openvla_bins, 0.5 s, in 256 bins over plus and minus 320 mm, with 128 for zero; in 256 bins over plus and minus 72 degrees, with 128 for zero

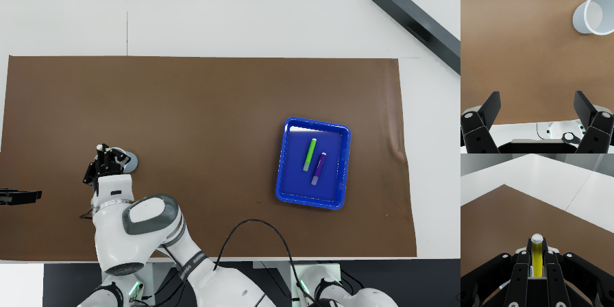R -359 -10 622, -46 -69 56, 83 -55 0, 16. L -552 107 588, -2 10 99, 100 9 1, 86. Camera 870, 3 -10 -99

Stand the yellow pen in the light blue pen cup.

116 130 130 128 128 128 0 128 128 128 128 128 128 251
